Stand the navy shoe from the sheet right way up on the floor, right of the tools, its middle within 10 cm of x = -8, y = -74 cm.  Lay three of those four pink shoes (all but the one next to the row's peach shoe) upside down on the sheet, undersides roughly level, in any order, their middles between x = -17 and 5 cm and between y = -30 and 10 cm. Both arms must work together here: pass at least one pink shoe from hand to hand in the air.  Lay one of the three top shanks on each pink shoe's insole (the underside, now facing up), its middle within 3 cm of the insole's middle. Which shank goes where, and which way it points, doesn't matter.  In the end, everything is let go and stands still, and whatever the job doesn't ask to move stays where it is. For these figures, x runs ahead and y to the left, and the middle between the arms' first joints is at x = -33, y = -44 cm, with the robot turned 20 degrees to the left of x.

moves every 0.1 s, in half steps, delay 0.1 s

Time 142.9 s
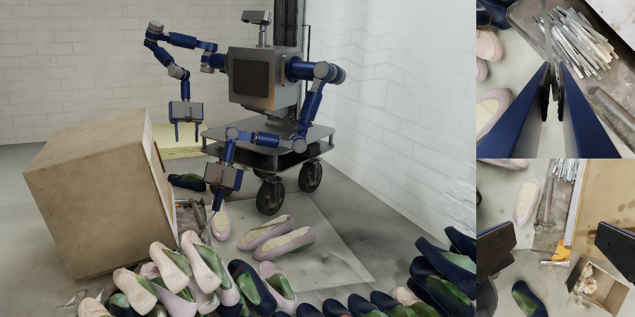C519 R441642711504590456408486463086e393533786 L479685624478591466418501557006e564631664

L555438501507520496495
L533466500504510499495
L508492500
hold
hold
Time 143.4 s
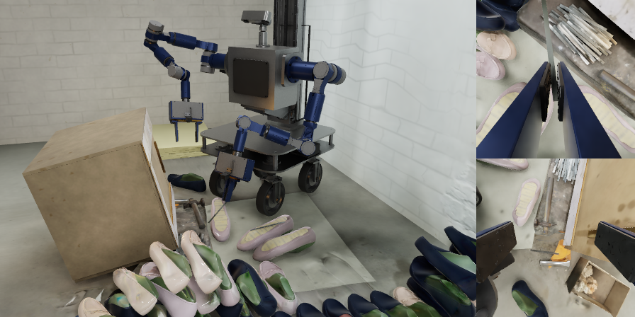C519 R441642711504590456408486463086e393533786 L488675624477593472424501565006e571631659

hold
L503502494e506500497
L514510479496498501495e520504490
L525520462489496502495e543506482
L540530445483494505495e564506475
L552534435480496505495e582504469
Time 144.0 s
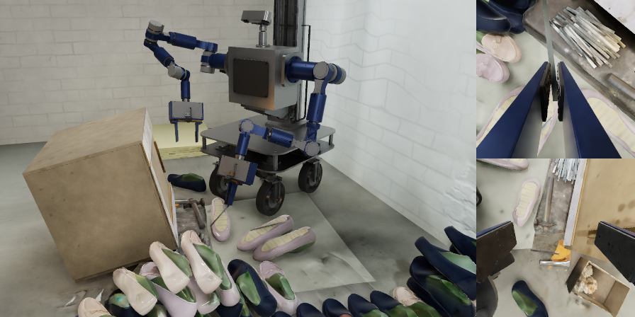C519 R441642711504590456408486463086e393533786 L491678619475591467423502564006e577632656

L566536430477500504495e598498463
L571534433478502506495e610488460
L577536442478506506495e617478457
L580534455480512505495e620464457
L584534473484520503495e620450457
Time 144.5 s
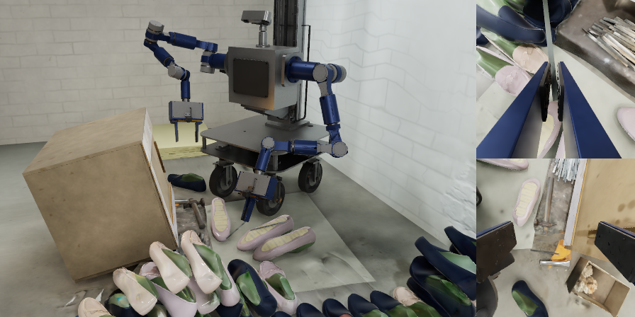C519 R441642711504590456408486463086e393533786 L508687602469581450424510564006e603628646

L585534493491524502495e615436458
L587534513497526500495e604424460
L587534534503528497495e591414461
L591534550507528493495e577408463
L593530561512528492495e563406465
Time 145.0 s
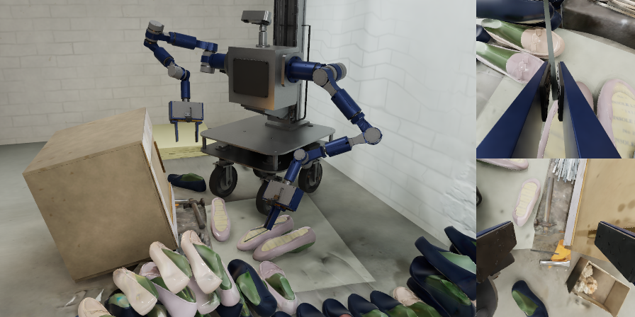C519 R441642711504590456408486463086e393533786 L532697607456579458442510581006e631608635

L591526566516526491495e548410470
L591522568519524488495e535414474
L583516565518518490495e522424477
L572512556516514491495e514438482
L554508542512512492495e508454488
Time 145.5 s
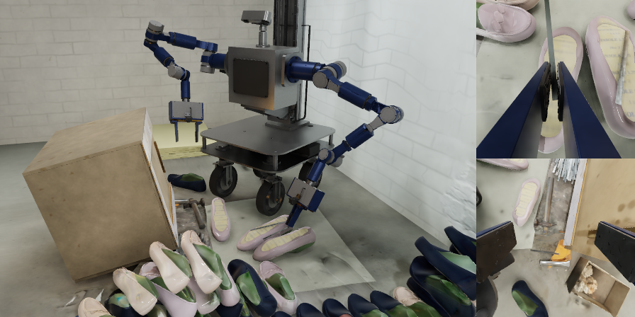C519 R441642711504590456408486463086e393533786 L554702624457588480459501591006e641589628

L533504524506506495495e503474492
L511500509e500492497
hold
hold
hold
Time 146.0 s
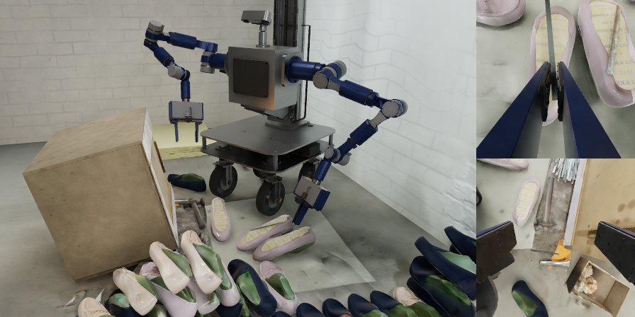C519 R441642711504590456408486463086e393533786 L558703627458589483462499592006e642584627

hold
L500504497501504499495
L500508497501506499495
L500508494500508500495
L499508496500508500495
L500508497500508500495e512512513
L500504497e515514516
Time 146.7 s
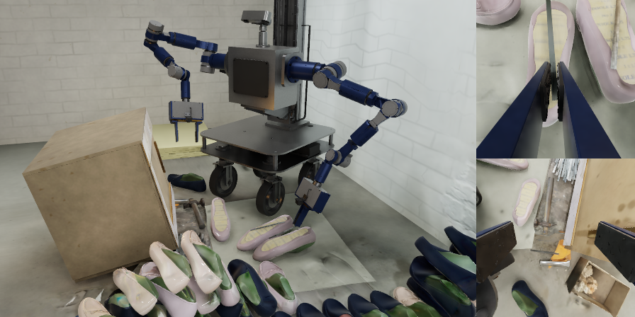C519 R441642711504590456408486463086e393533786 L558704626458590486468499595006e641584627

L506510503501504499495
L500508497500506500495
L500508494500506500495
L500510497499508499495
L500508497499506499495e505510509
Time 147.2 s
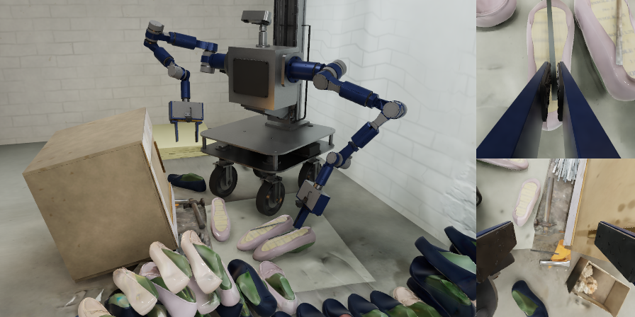C519 R441642711504590456408486463086e393533786 L559707626458590489474499596006e643586629

L499508499e508514512
L503510503
L500508500
L500508500
L500508500
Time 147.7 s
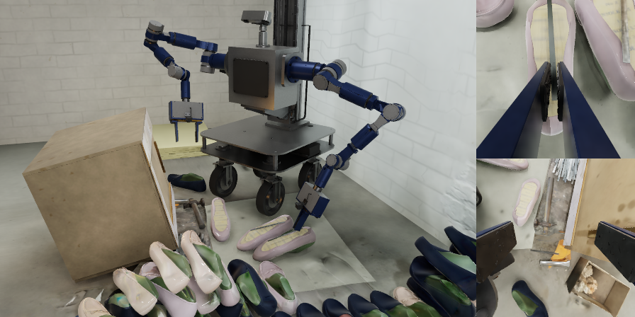C519 R441642711504590456408486463086e393533786 L558708625458590489474499597006e643588630

L499504501
hold
hold
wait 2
L500500500500500500540
L500500500500500500540
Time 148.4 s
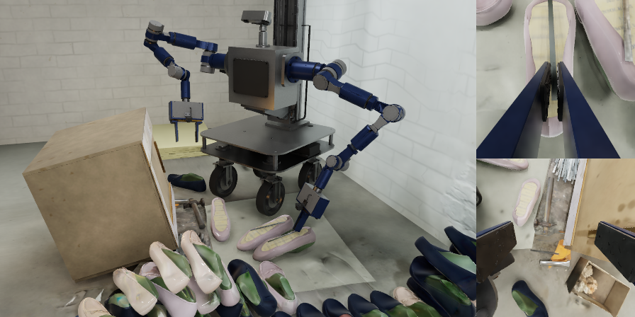C519 R441642711504590456408486463086e393533786 L558709626458590490475499597015e643589630

L500500500500500500540
L500500500500500500539
L500500500500500500525
L500500500500500500506
hold
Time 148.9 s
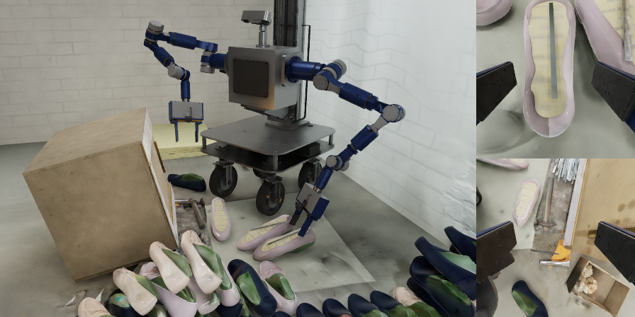C519 R441642711504590456408486463086e393533786 L558709626458590490475499597083e643589630

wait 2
L500496500
L500490500
L489462499500498503500
L476434497
L460424498497494503500
L451424496496490504500e500490497
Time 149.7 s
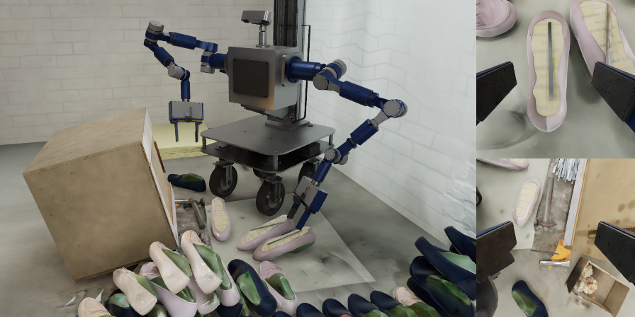C519 R441642711504590456408486463086e393533786 L555700626457589488473499596083e643584628

L469456498498494504500e503500503
L494490500
hold
hold
hold
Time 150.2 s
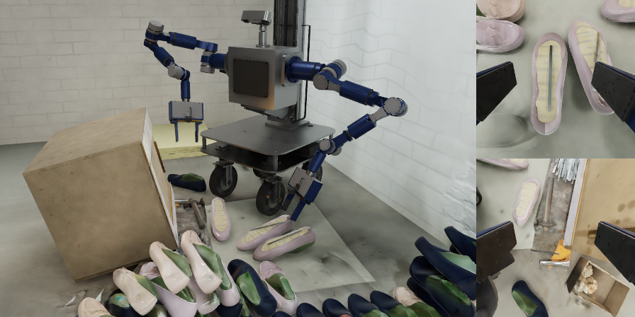C519 R441642711504590456408486463086e393533786 L549692625455588486470500595083e643583628

hold
L493502495e499508501
L477508483498494504500e495528507
L453516475497486511500e489552512
L427520466496484517500e477572516
L398518465496484520500e461586516
L371512468499484523500e440596517
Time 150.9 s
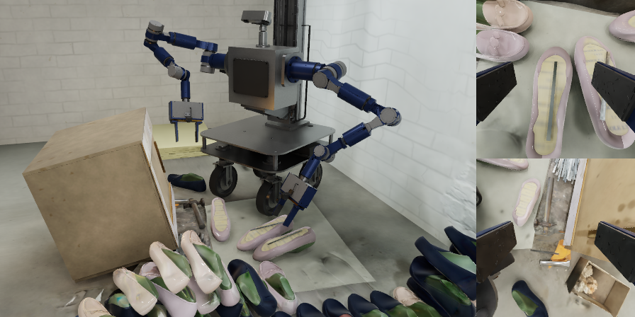C519 R441642711504590456408486463086e393533786 L538696619450584479461499592083e639594630

L347500476499486525500e420594516
L332488487499488525500e402584513
L326474498497492524500e390570510
L334464507497496521500e389552508
L351458513498500518500e399536507
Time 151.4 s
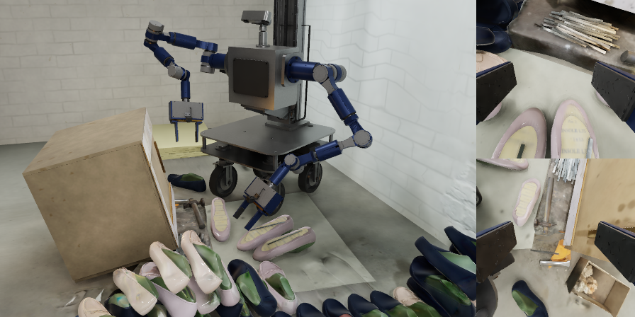C519 R441642711504590456408486463086e393533786 L498694616436572472452491587083e617615634

L385460512499500514500e419522506
L433474509500500508500e455510503
L473490503e482502500
L496498501
hold
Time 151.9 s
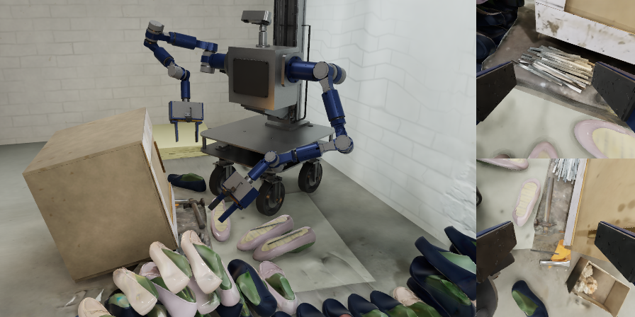C519 R441642711504590456408486463086e393533786 L477687618430565472453488587083e601620635

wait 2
L496502498e494502503
L489514494499496499500e483510508
L479526486497490497500e467516517
L467536484497488497500e449522524
L461544484497486497500e438522529
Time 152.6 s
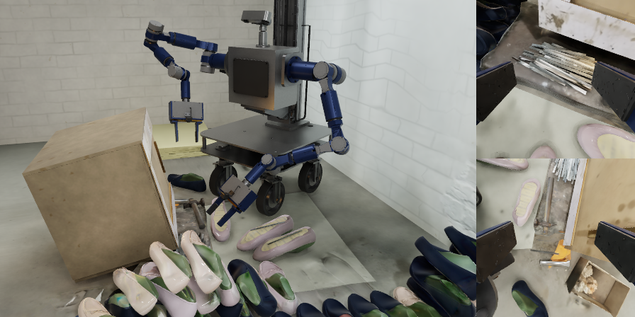C519 R441642711504590456408486463086e393533786 L474694616433567467448490585083e594623639

L452544489497484497500e426522537
L446544497496484496500e416520544
L443542506497484494500e410514549
L443536514497486494500e407506552
L446528521497486494500e412498552
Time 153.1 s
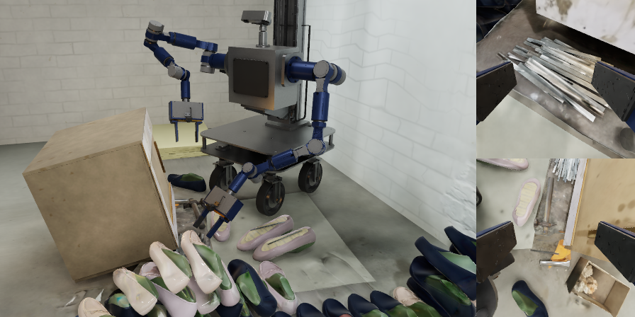C519 R441642711504590456408486463086e393533786 L461706615443569455435495576083e573627650

L451520526496488496500e415492552
L452512530496490496500e422488551
L460508530496492496500e432484547
L466500531497496497500e447484540
L478500523497498497500e463488528
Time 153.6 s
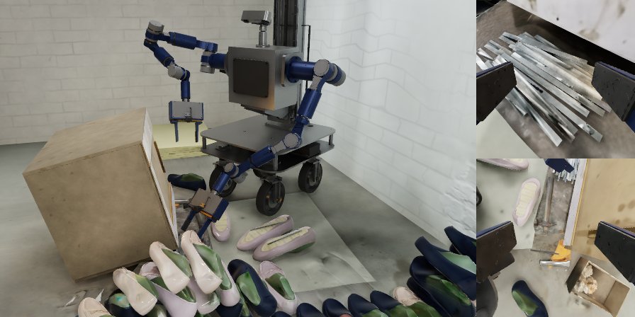C519 R441642711504590456408486463086e393533786 L450710621450570448429501570083e555625662

L486498515e478492517
L494498505e491496508
hold
hold
hold
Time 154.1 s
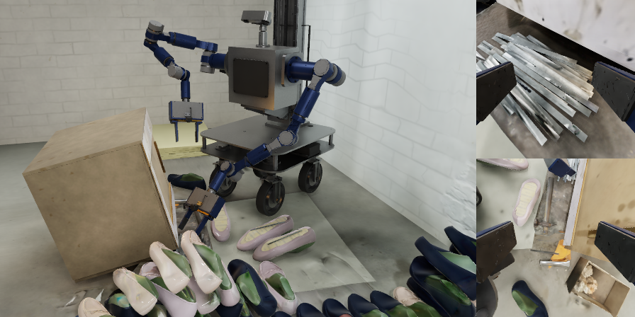C519 R441642711504590456408486463086e393533786 L448710623451569447428502569083e551623665

hold
L501508501
L501512501
L500512500
L500510500e493504522
L499508501e494506527
L498506504
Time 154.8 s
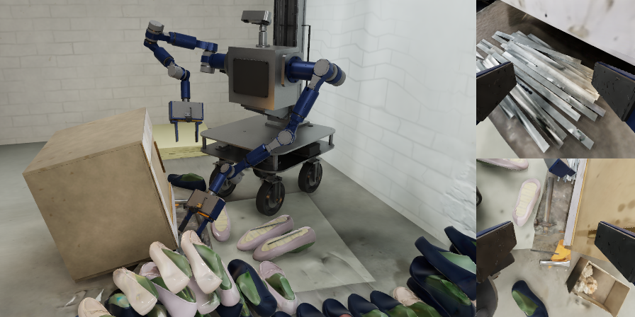C519 R441642711504590456408486463086e393533786 L448711622451569447428502569083e550623667

L500506500
L500506500
L500504500
L500504500
Le495500512
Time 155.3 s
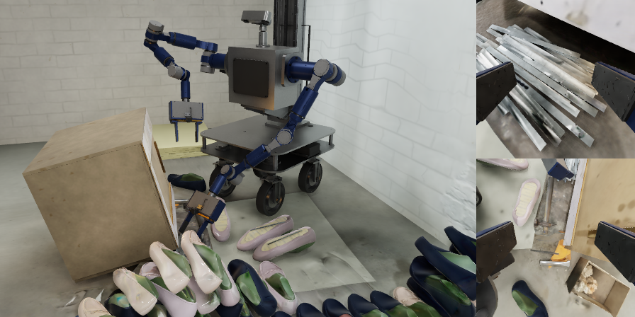C519 R441642711504590456408486463086e393533786 L449714623451569447428502569083e549623669

Le497502511
hold
hold
hold
hold
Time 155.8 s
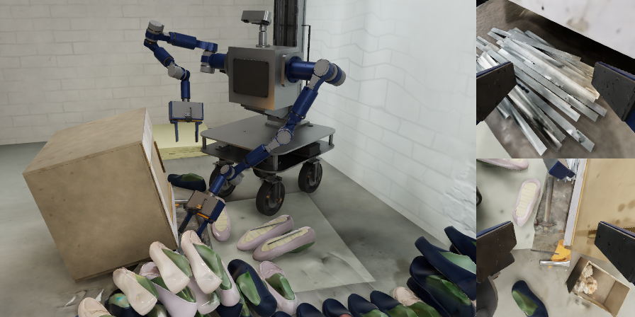C519 R441642711504590456408486463086e393533786 L448713622451569447428502569083e548623670

hold
L500504500
L500506500
hold
hold
hold
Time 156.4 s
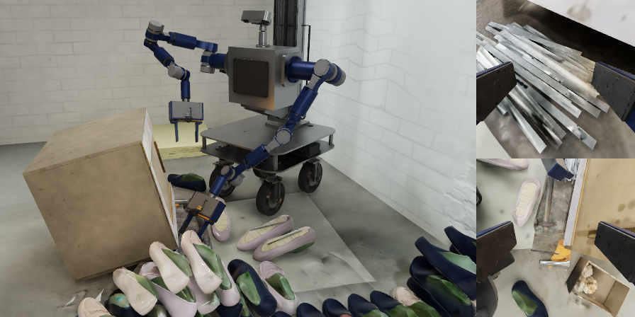C519 R441642711504590456408486463086e393533786 L449715623451569447428502569083e548623670

hold
L499498501
L496496501
L496498501
hold
hold
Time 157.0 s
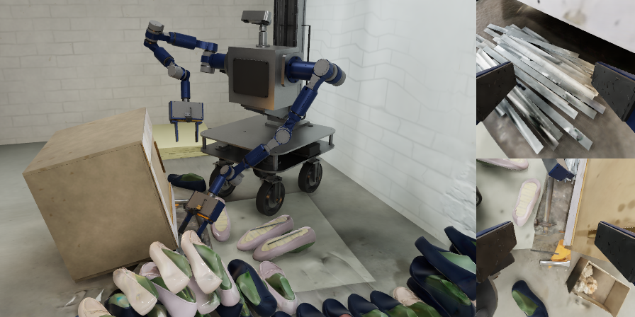C519 R441642711504590456408486463086e393533786 L448714623451569447428502569083e547622671

hold
hold
L500500500501500501460
L500500500500500500460
L501500499500500500460
L500500500500500500470
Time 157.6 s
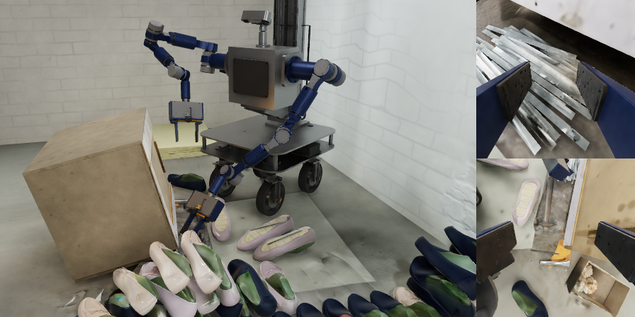C519 R441642711504590456408486463086e393533786 L447714623450569448428501570040e547622671

L500500500500500500486
L500498500500500500495
hold
hold
hold
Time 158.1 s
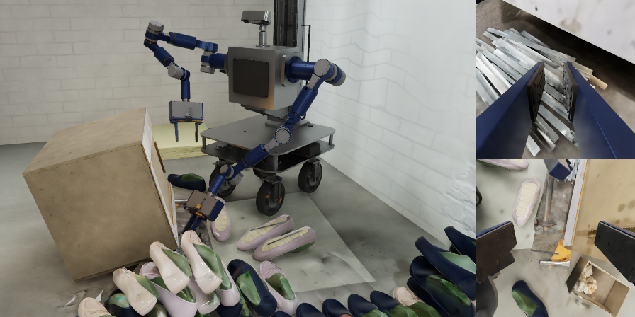C519 R441642711504590456408486463086e393533786 L447713623450569447428501569019e547623670

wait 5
L503498500500500500540
L504494502500500500540
L506494500500500500540
L506494500500500500526
L506498500500498500509
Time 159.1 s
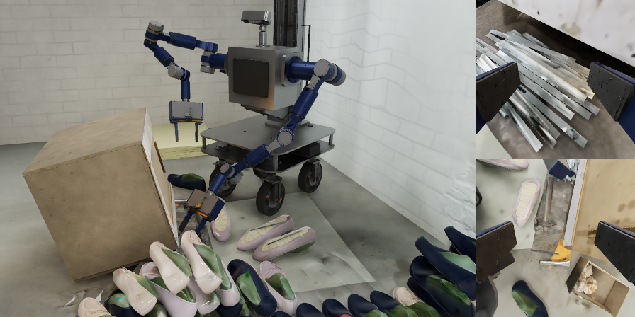C519 R441642711504590456408486463086e393533786 L448712623450569447428501570078e549624670

hold
L500502500
L500504500
L500506500
L500506500
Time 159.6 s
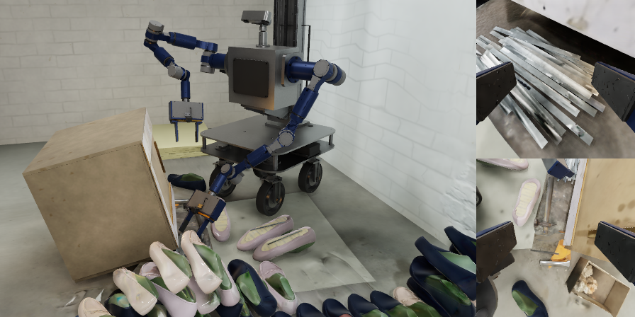C519 R441642711504590456408486463086e393533786 L449713623451569447427502569083e550625670

hold
hold
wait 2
L499502501
L500502500
L499500499
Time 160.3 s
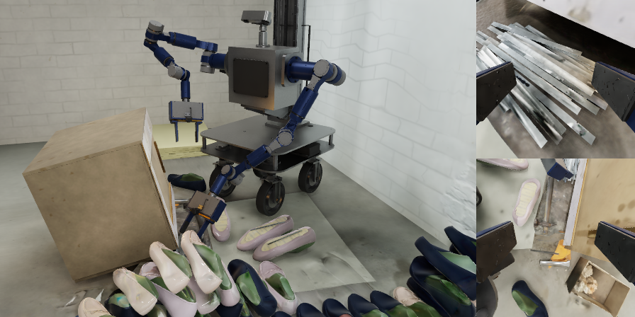C519 R441642711504590456408486463086e393533786 L449714623451569447427502569083e549624671

L500502500
hold
hold
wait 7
L500500500500500500460
L500502500500500500460
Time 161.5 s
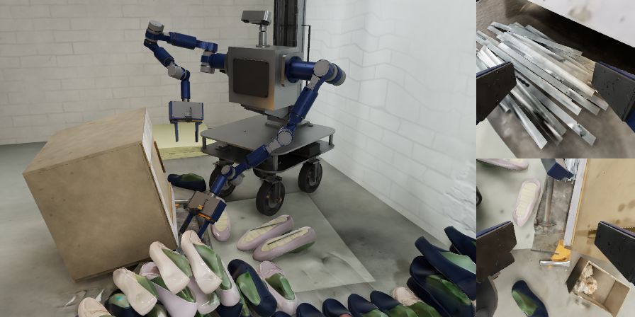C519 R441642711504590456408486463086e393533786 L449714623451569447427502569072e549624671

L499500501500500500460
L500500500500502500470
L500500500500500500486
hold
hold
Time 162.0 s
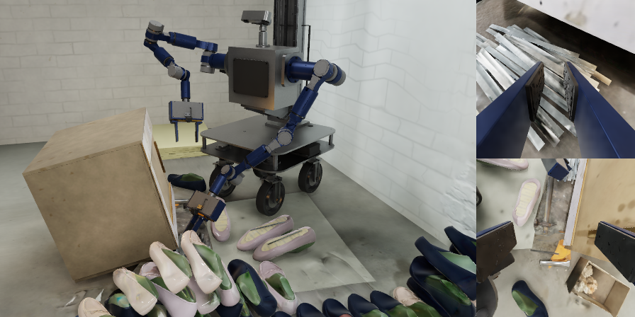C519 R441642711504590456408486463086e393533786 L449714623451569447428502569020e549624670

hold
hold
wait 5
L500494500500500500540
L500488500500500500540
L510488499503492500540
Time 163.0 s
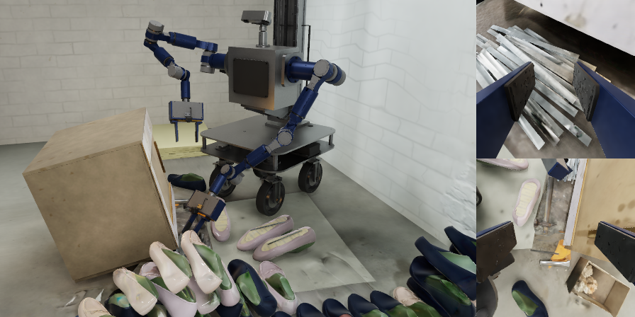C519 R441642711504590456408486463086e393533786 L448712623450569447428501569049e549624671

L521492497504484499526
L516494499503488497509
L513500499503490497500
L513502499501488499500
L513500499501490499500
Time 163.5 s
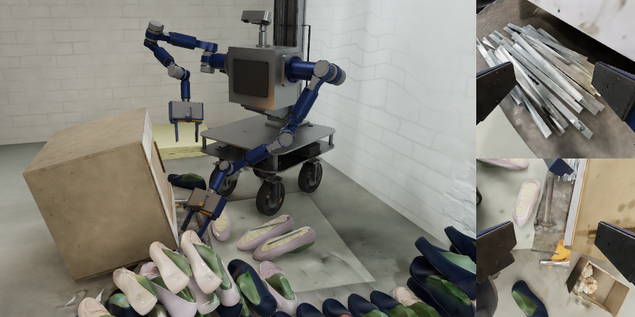C519 R441642711504590456408486463086e393533786 L453711622458571443420501560083e550625672

L508500500501494499500
L504504502
L501508501
L500506500
L499504499
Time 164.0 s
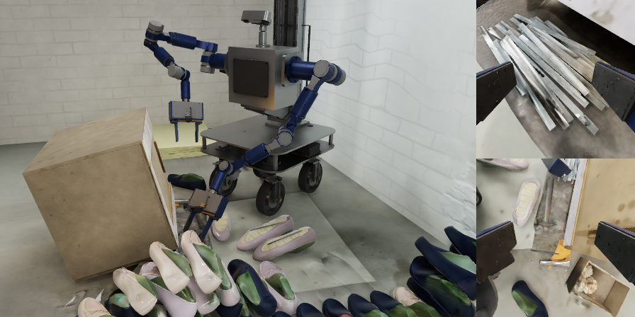C519 R441642711504590456408486463086e393533786 L455713623461572443418502558083e549625673

L499506499
L500506500
hold
hold
hold
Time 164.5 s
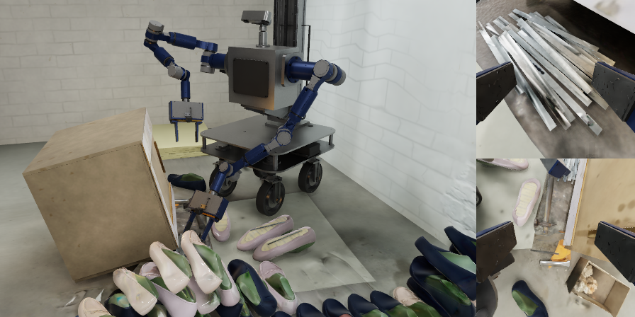C519 R441642711504590456408486463086e393533786 L455714623461572443418501557083e548624673

hold
L500502500
L497502500
hold
hold
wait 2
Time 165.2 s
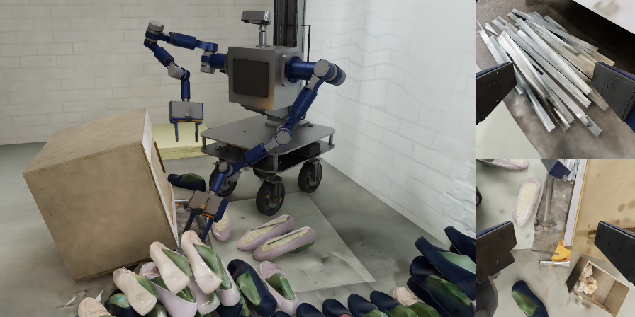C519 R441642711504590456408486463086e393533786 L454714623461572443418501557083e547624673

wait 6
L500500500500498500460
L500500500500500500460
L500500500500500500460
L499502501501500501469
L500500500500500500486
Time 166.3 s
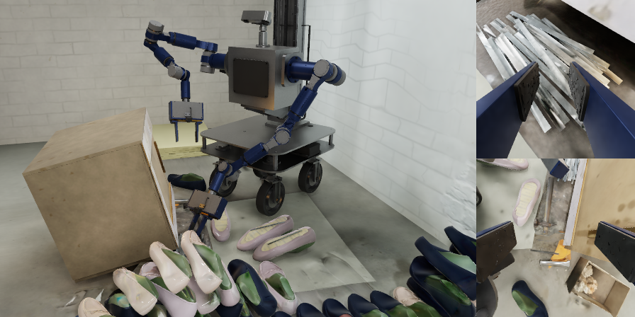C519 R441642711504590456408486463086e393533786 L453714623460572443418501557026e547623673

L501500499500500500495
hold
hold
hold
hold
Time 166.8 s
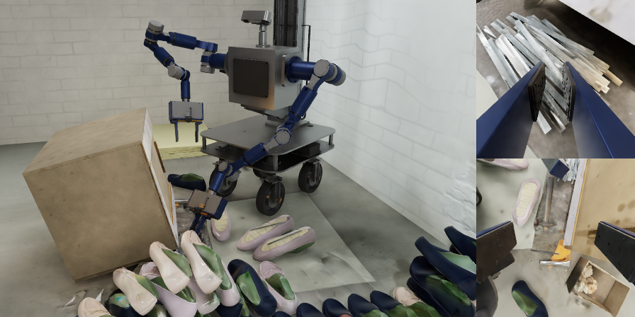C519 R441642711504590456408486463086e393533786 L453713623460572443418500557018e547623673

L504496502501496499540
L510490502503492497540
L510490505504490499534
L510494505504490499517
L506498503503496497505
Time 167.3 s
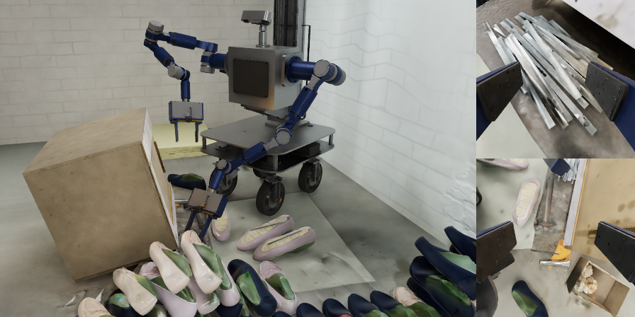C519 R441642711504590456408486463086e393533786 L455712622464573442415500552071e548624674

hold
hold
L500504500
L500508500
L499506499
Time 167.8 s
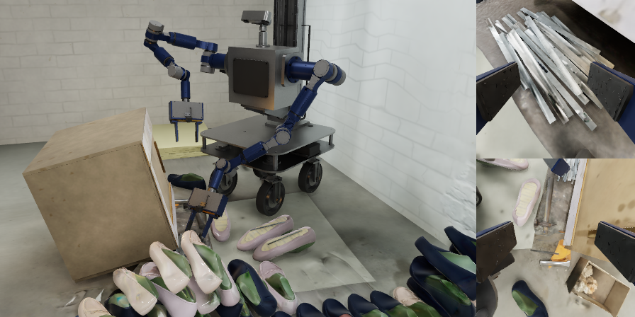C519 R441642711504590456408486463086e393533786 L457713624466575443414501552074e547624674

L500506500
hold
L499502501
L499502501
L500502500
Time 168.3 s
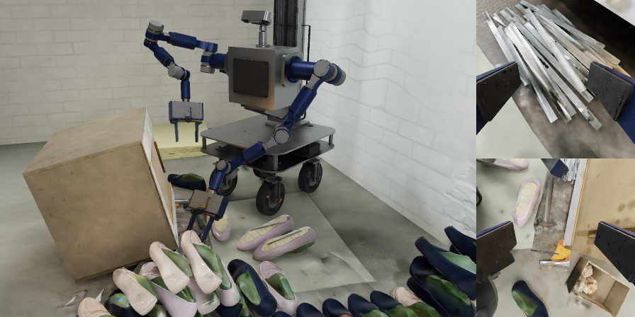C519 R441642711504590456408486463086e393533786 L457714623466575443414501552074e546623674

hold
hold
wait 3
L499502499
L499502499
hold
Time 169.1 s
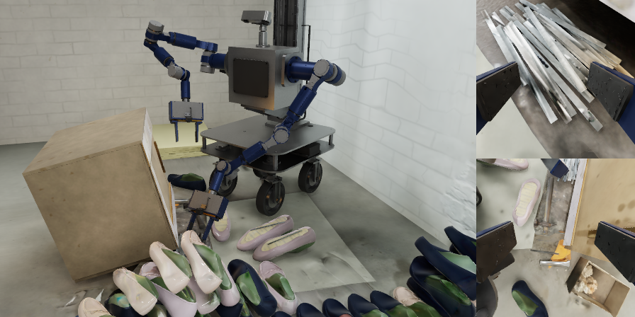C519 R441642711504590456408486463086e393533786 L457715623466575443414501552074e546622674

hold
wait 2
L500500500500500500495
L500500500500500500495
L499500501500500500495
L500500500500500500495
